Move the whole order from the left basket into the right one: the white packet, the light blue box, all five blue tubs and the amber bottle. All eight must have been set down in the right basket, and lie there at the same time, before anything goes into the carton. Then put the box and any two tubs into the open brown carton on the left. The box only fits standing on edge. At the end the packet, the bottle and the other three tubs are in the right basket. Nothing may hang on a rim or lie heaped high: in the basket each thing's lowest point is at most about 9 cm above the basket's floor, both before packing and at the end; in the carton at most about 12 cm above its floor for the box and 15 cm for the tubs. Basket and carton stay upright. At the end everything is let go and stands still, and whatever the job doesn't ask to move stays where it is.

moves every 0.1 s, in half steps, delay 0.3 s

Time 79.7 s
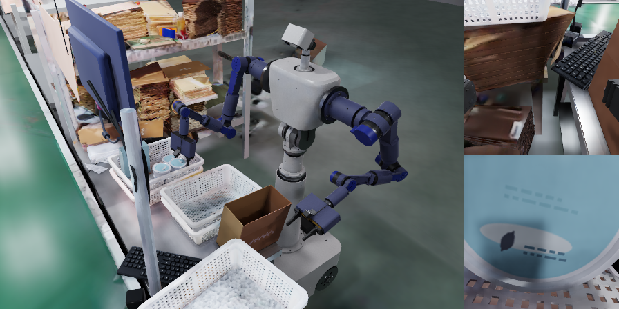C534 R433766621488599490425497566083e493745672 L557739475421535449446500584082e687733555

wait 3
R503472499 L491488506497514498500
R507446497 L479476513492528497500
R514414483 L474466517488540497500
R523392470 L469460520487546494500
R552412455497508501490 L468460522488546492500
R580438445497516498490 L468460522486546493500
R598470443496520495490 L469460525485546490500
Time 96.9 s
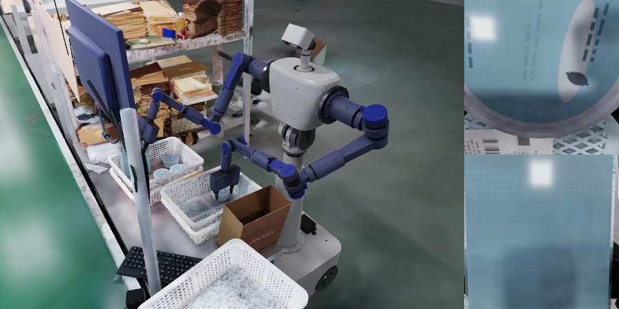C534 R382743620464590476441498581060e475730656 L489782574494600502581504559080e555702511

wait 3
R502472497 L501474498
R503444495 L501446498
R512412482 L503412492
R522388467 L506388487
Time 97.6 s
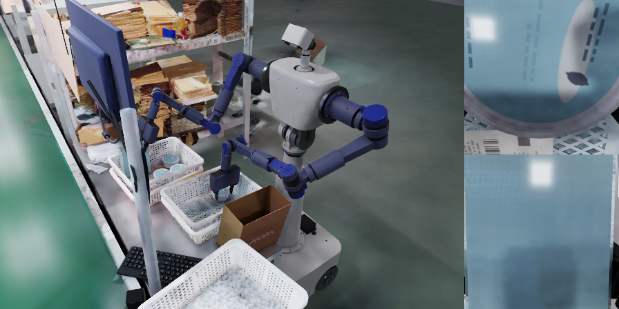C534 R383742620465591477441498581060e474728655 L490781575495600502581503558080e554700510

R548402450500494500490 L513386473
R572422443500490500490 L520390460501502498490
R590446438498488499490 L534406439501504496490
R597462435501486498490 L547420423502504494490
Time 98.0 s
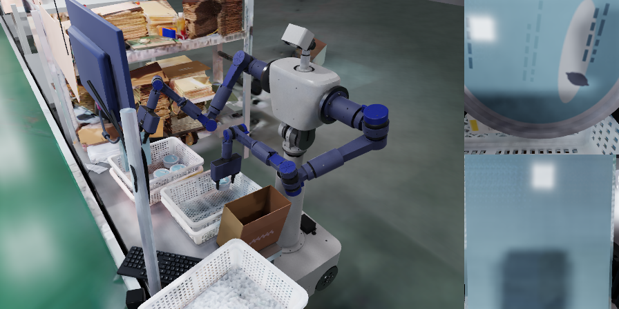C534 R389722614465591477440497580060e471721649 L492759572494600502581503558080e553693504

R602472434501484498490 L552434408503504492490
R603480437500484500490 L555448404504506491490
R604482435501482498490 L557454404504506491490
R604482435501482498490 L559458402503506492490
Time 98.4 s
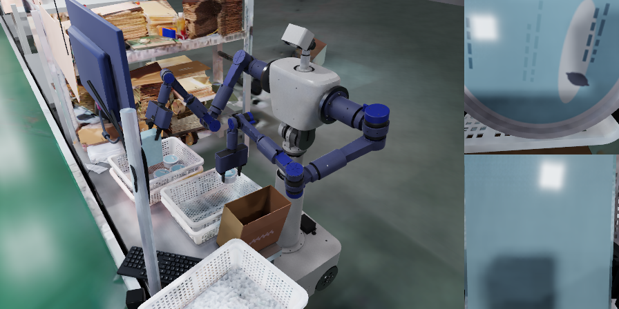C534 R409713600469591473432498573060e476718641 L501741557499600504583498555080e557687490

R604482435500484500490e563492456 L560460400504506491490
R605482433500484500490e570488453 L560458400504506491490
R607482434499484497490 L560460400504506491490
R606482436501484498490 L561464399504504491490
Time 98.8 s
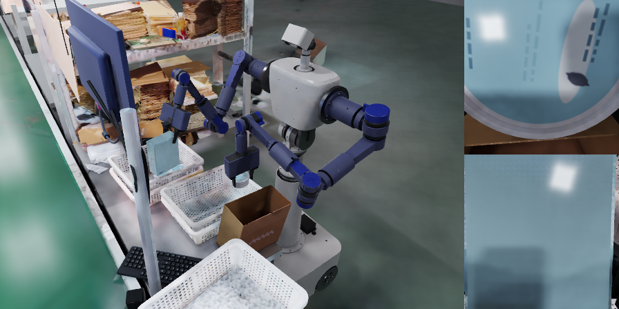C534 R435709585473592470422498563060e488717632 L516730534508599508586489550080e570684471

R606482436501484498490 L559486405503504492490
R606482436501482498490 L557508408502504494490
R604482435501482498490 L535562444
R604482435501484498490 L513608477
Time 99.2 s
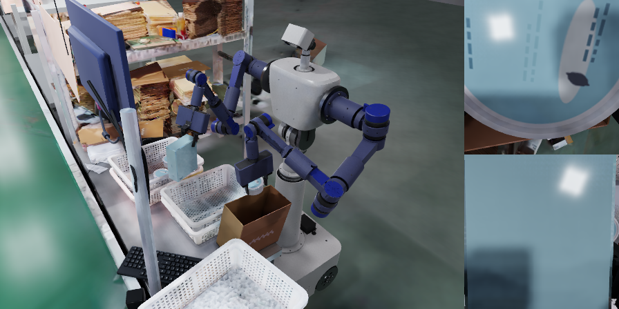C534 R455706572478592468416499554060e499714626 L527724515513599509587484546080e581684461

R562488462500490500490e517490490 L506570494e522536500
R561488464500490500490 L503568499
R544494474500494500490e501492496 L497552501e511524505
R516496491e478500504 L502518501e504508501
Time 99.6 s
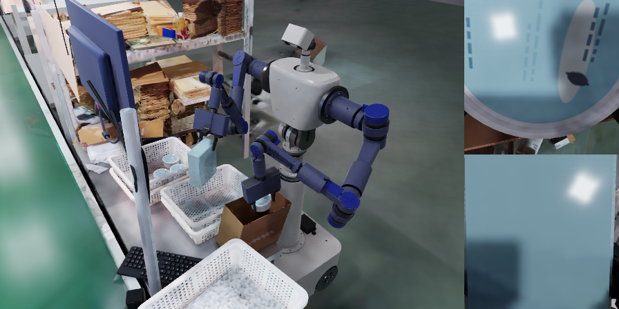C534 R475702560483592466410499543060e508711621 L533739507516598510587481546080e591690456

R542492473500492500490 L498552499
R543492471500492500490e503488492 L500552500e511522505
R538492475500494500490 L507564507
R546492471501492498490 L509594511
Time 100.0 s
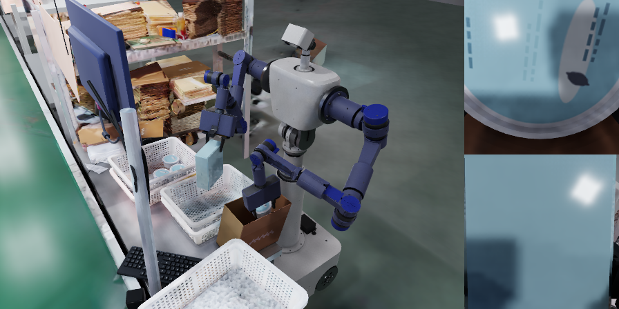C534 R483701555484593466408499540060e507709620 L531749507514599509588483545080e594695457

R532494481 L512602515
R508498496e476498503 L509592516
Re467500507 L501580510
L493566503
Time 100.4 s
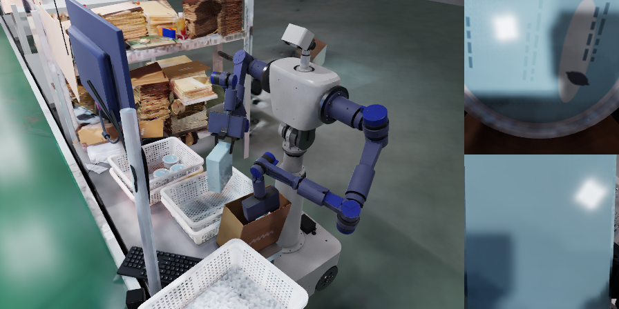C534 R491700550487593465406500535060e509707619 L533767509515598509587482545080e597702460

L493548503
L494534501
Re478500504 L497520501501500498514
Re478500504 L500504500
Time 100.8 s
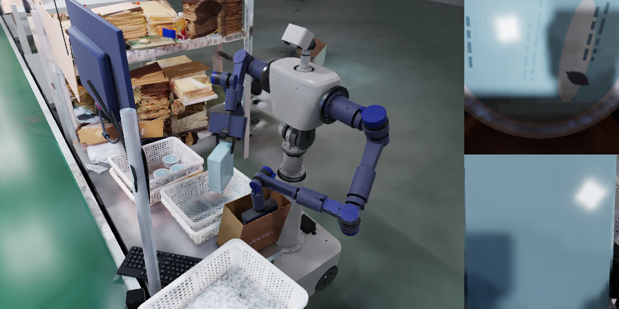C534 R491700550487593466407500536060e505706619 L532781510515598509587482546080e598707462

hold
hold
hold
hold
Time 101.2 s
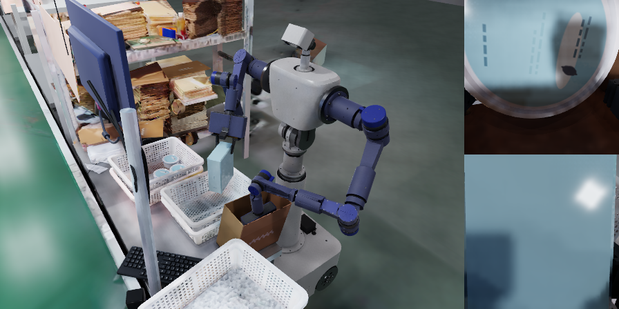C534 R491699550487593465407500536060e504706619 L532783510516598510587482546083e598708463

hold
hold
hold
hold
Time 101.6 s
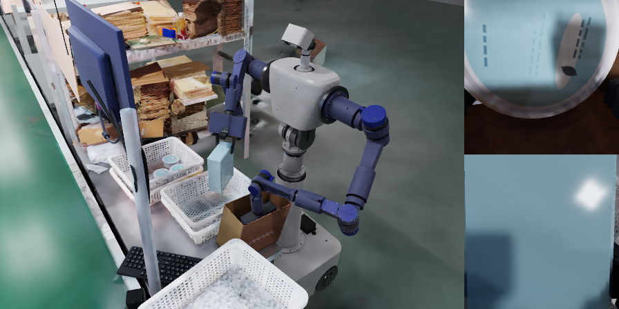C534 R491699550487593465406500535060e504706619 L532783510516598510587482546083e598708463

L503474492
L504448483
L497412486498498503500
L493384493496498507500
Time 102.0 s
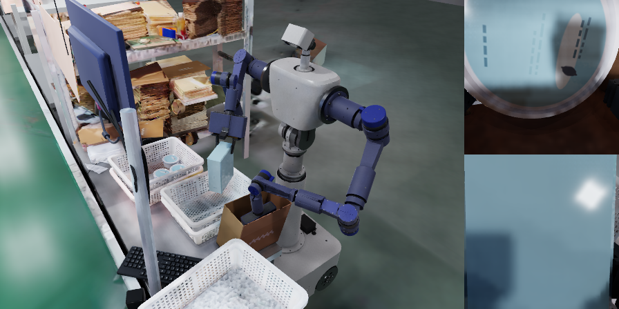C534 R491699550487593465406500535060e504706619 L533780510516598510587481545083e598706462

L479374495489490517500
L467374499483480522500
L460378502484464516500
L456382504492448509500
